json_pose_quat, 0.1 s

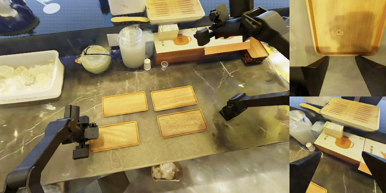R 349 -395 283, 75 -1 -66, 1 -100 3, 86. L 257 301 14, 0 1 -100, -93 36 0, 56. Camera 23 105 732, 37 -21 -91, -51 -86 0
{"right": {"position": [0.349, -0.395, 0.283], "rotation": [0.009, 0.910, 0.011, 0.414], "gripper": 0.086}, "left": {"position": [0.257, 0.301, 0.014], "rotation": [0.002, -0.565, 0.825, 0.004], "gripper": 0.056}}

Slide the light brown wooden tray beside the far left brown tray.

{"right": {"rotation": [0.008, 0.910, 0.012, 0.415]}, "left": {"position": [0.250, 0.288, 0.014], "rotation": [-0.001, -0.565, 0.825, -0.003]}}
